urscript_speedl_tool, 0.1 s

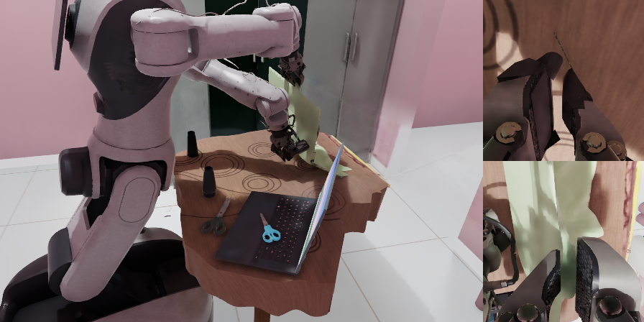R 200 447 1306, 25 93 26, 92 -32 25, 8. L 167 710 1206, 24 97 9, -87 26 -43, 0. Camera 754, 0 51 86, 100 0 0

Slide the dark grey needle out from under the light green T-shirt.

speedl(in_tool([0.000, 0.000, 0.000, 0.00, 0.00, 0.00]), a=5) # right
rq_move(255) # right
speedl(in_tool([-0.007, -0.038, 0.035, 0.22, 0.07, 0.33]), a=5) # left
rq_move(255) # left
